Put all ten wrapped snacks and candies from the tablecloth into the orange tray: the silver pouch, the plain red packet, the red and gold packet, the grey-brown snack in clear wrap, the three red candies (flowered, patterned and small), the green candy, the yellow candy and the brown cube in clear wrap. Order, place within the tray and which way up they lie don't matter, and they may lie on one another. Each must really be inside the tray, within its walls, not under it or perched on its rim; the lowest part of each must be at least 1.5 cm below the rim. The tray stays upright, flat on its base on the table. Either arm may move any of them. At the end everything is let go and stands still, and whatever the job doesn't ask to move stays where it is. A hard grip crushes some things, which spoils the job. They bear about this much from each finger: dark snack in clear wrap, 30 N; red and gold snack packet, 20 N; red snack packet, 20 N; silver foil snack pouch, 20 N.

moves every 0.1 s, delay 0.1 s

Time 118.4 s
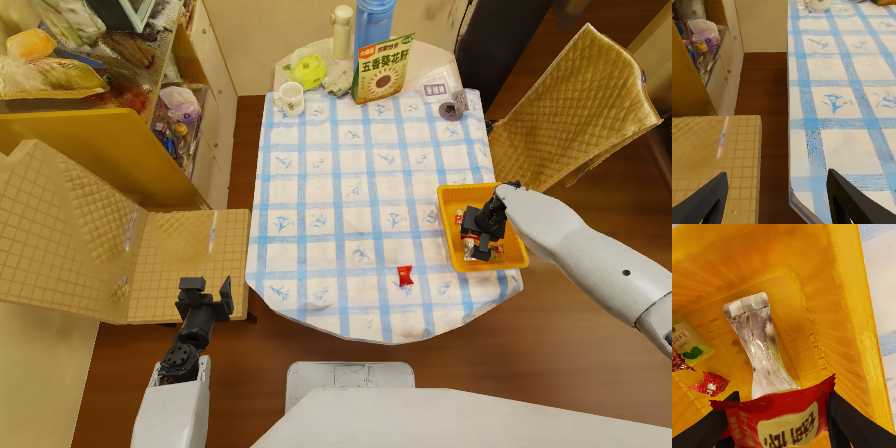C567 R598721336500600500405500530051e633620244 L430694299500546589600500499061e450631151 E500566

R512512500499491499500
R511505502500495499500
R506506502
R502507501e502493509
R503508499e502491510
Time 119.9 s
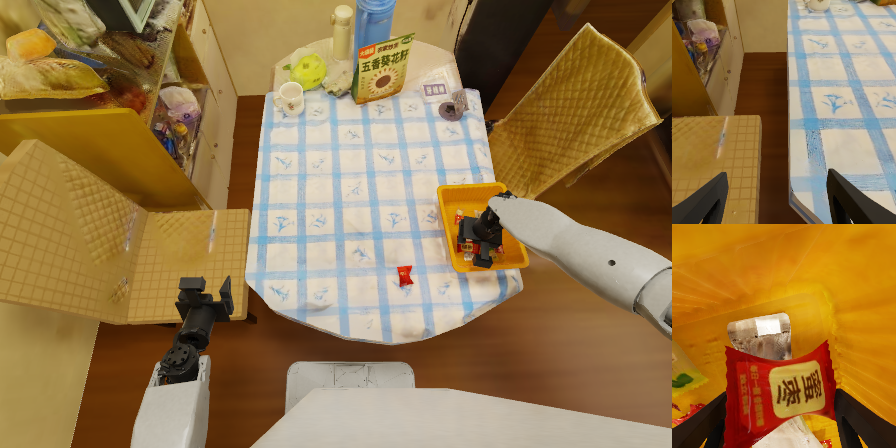C567 R600731334500600499402500520062e634615252 L430694299500546589600500500061e450631151 E500566

hold
hold
hold
hold
hold
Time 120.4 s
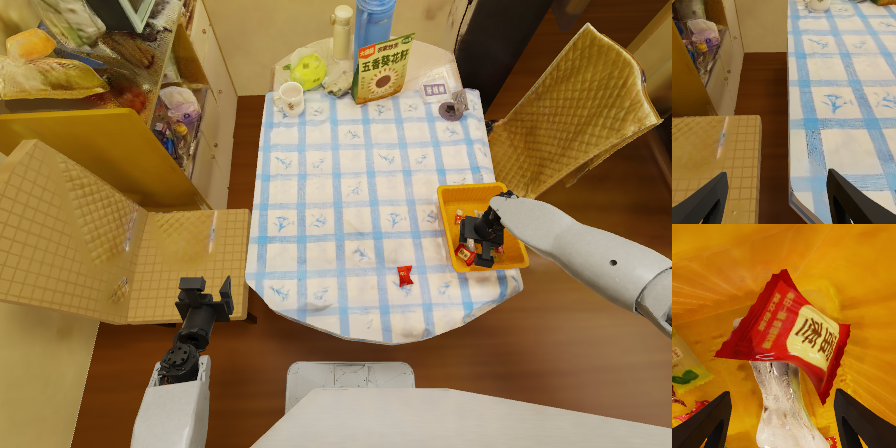C567 R601731334500600499402500520062e635614251 L430694299500546589600500500061e450631151 E500566

hold
R499487500
R498475499
R491466496
R487465493500499500500
R477474488500497500500e513486499
R472483485500496500500e508490501
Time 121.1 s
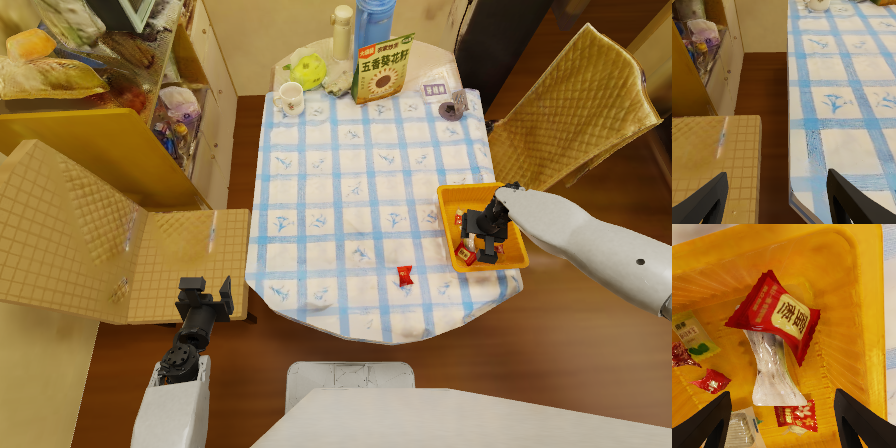C567 R597718333501600500402501519062e640611249 L430694299500546589600500500061e450631151 E500566

R470490484500496500506
R467493486500496501506
R466498483499496501500
R465500482499496501500
R463502480499496501500
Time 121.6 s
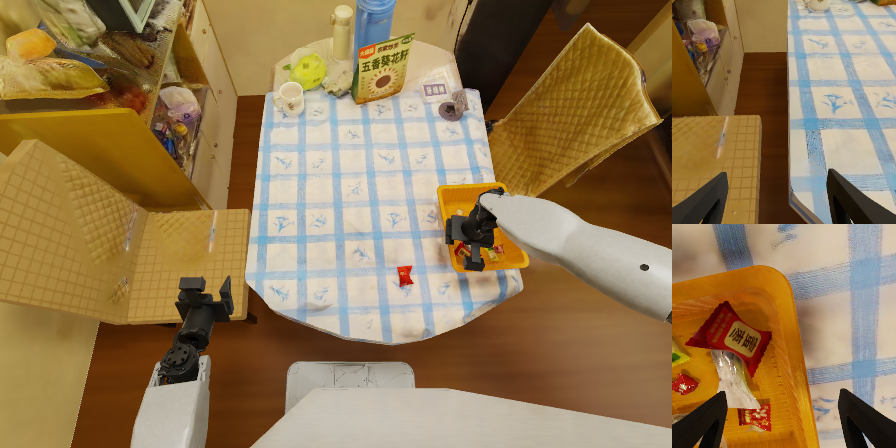C567 R584714327501600501401501513067e641610249 L430694299500546589600500500061e450631151 E500566

R463503480499496501500
R464505481500496501500
R464507482500496501500
R465510482499496500500e486509505
R466512482499496500500e485510505
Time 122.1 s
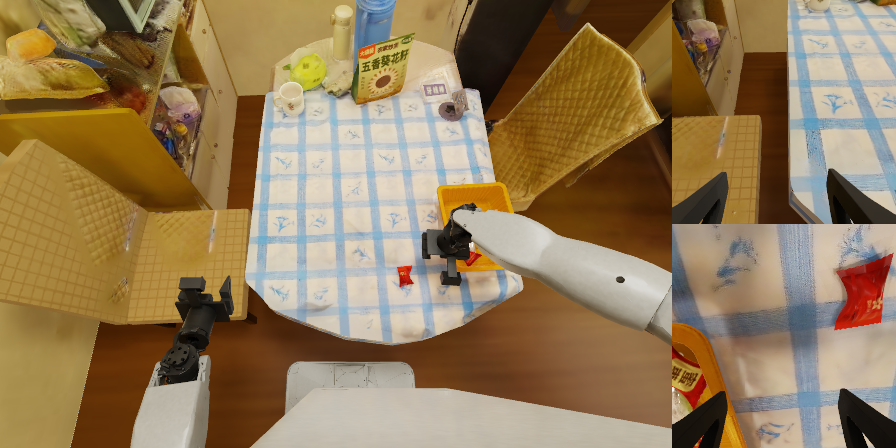C567 R568717319501600501400501507067e637614249 L430694299500546589600500500061e450631151 E500566

R477507490500497501500
R482506494500497501500
R483507495
R483509493500498499500
R485507494
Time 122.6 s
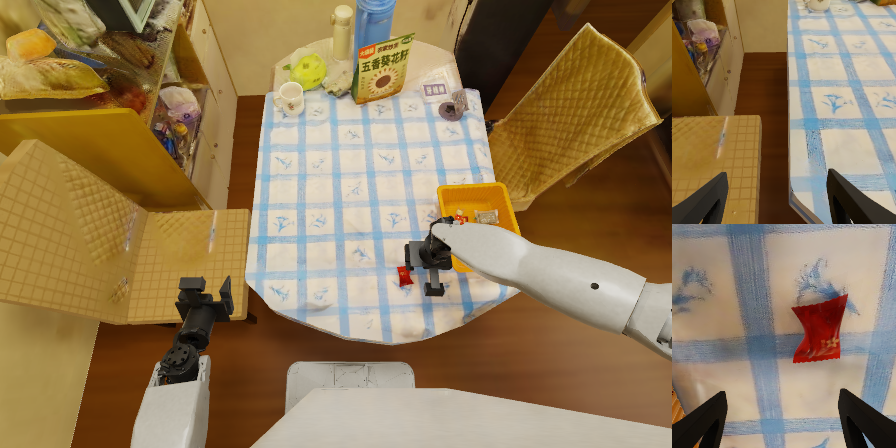C567 R559721314500600501400500502067e632617250 L430694299500546589600500500061e450631151 E500566

R487507492499498500500
R492507494
R493506496
R493506495500499500500
R491506495
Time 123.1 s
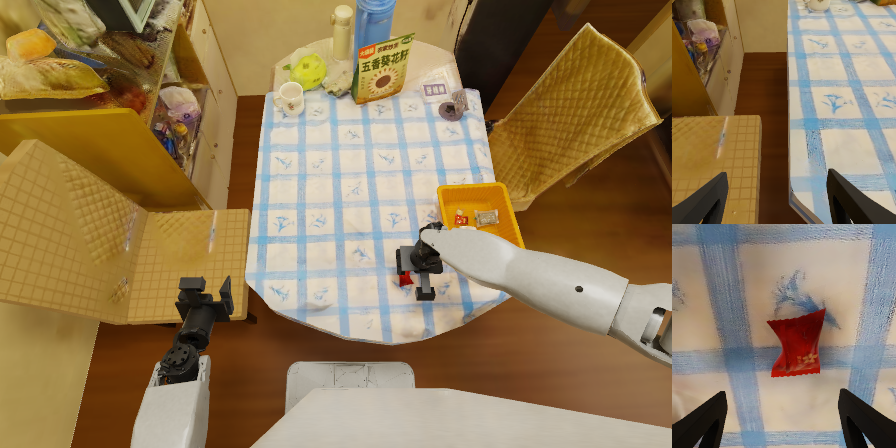C567 R554724312501600500400501500067e629620251 L430694299500546589600500500061e450631151 E500566

R492506494
R493505495499499500500
R494504496
R496502498
R498501499
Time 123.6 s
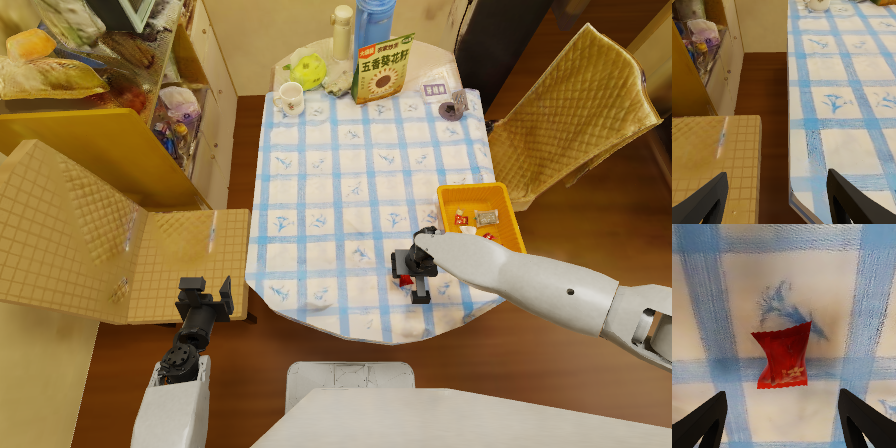C567 R551726311500600500400500499067e627621251 L430694299500546589600500500061e450631151 E500566

hold
hold
R498500499
R498500499
hold
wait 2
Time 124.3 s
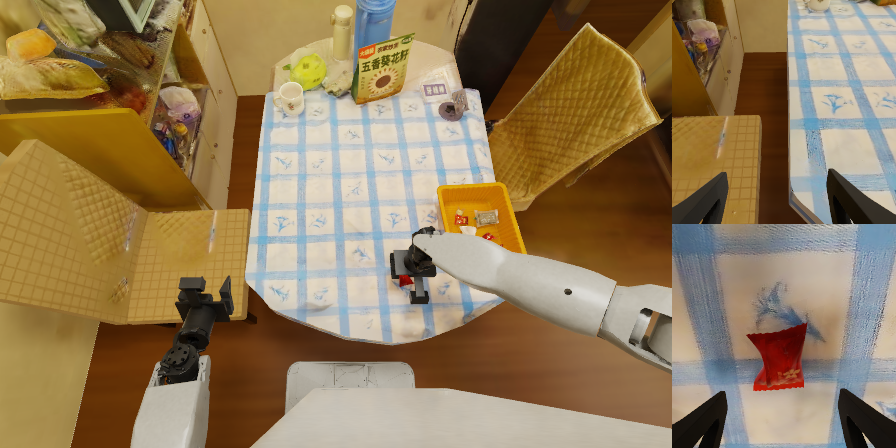C567 R551726311500600500400500499067e626622251 L430694299500546589600500500061e450631151 E500566

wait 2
R503509497500499500500
R505516496
R505515494
R502513495500499500500
R499511500
R499511501
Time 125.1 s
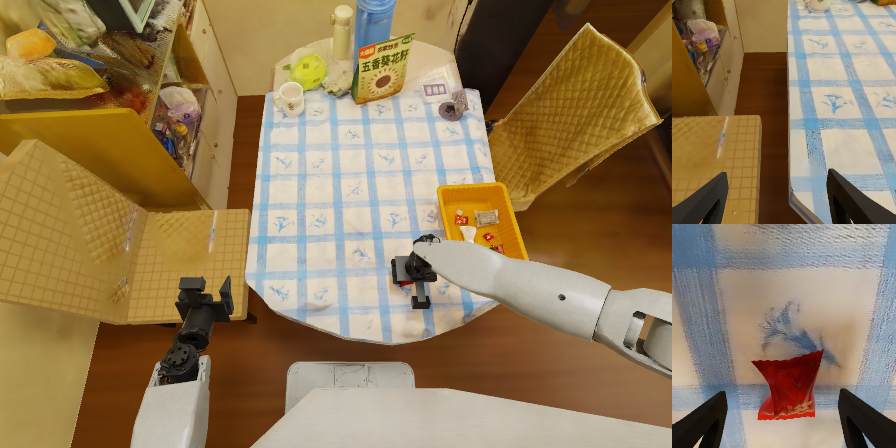C567 R553733309500600500400500497067e625623250 L430694299500546589600500500061e450631151 E500566

R499508501
R499506499
R499505499
R500506500
R499504500
